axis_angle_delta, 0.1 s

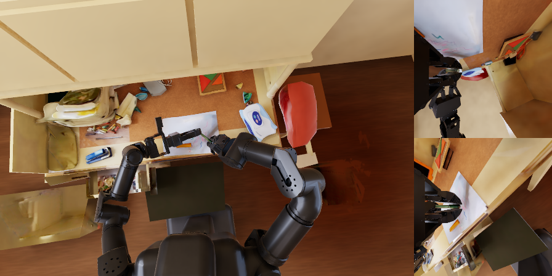R 460 -129 69, 30 29 -91, -73 68 -2, 12. L 513 -73 96, 24 -95 -21, -34 -28 90, 10. Camera 279 -84 1187, 18 -2 -98, -13 -99 0

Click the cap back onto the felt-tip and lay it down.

right position: 0.1 0.2 0.1; rotation: 0.86 -0.48 0.16 0.5; gripper: 0.0
left position: -0.9 -0.7 -0.6; rotation: 0.26 0.42 -0.87 1.2; gripper: 0.0
